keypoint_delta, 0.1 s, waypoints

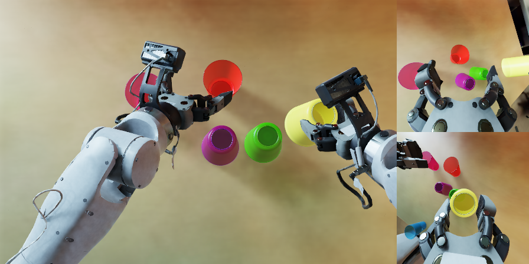R 208 966 232, -46 70 55, 85 17 49, 62. L 5 1004 293, 49 62 62, 87 -39 -31, 107. Camera 1174, 0 98 21, 100 0 0

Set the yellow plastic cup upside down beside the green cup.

R507584496545519518480497483 L545539524475559484460481520
